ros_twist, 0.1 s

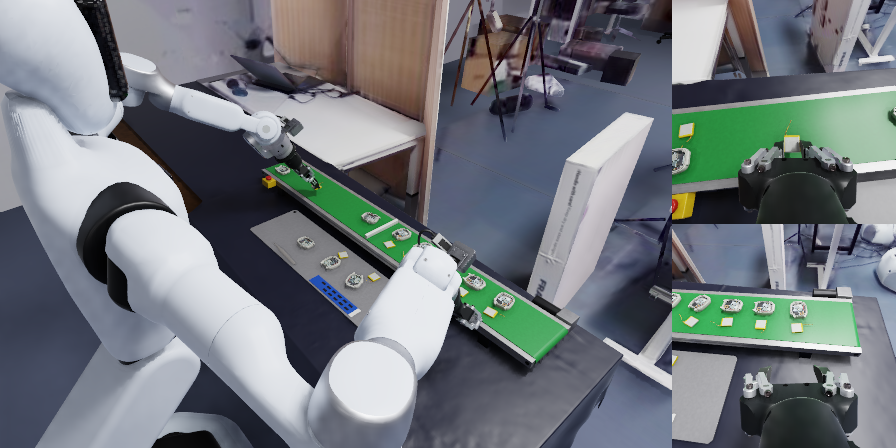R 537 -378 125, 61 5 -79, 8 -100 0, 65. L 675 301 94, 58 -5 -82, -11 -99 -1, 24. Camera -115 -723 854, 53 62 -58, 76 -65 1

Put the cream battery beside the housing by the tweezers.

right_twist: {linear: {x: 0.000, y: 0.000, z: 0.000}, angular: {x: 0.00, y: 0.00, z: 0.00}}
right_gripper: {position: 0.066}
left_twist: {linear: {x: -0.163, y: -0.221, z: 0.000}, angular: {x: -0.02, y: 0.00, z: 0.12}}
left_gripper: {position: 0.009}
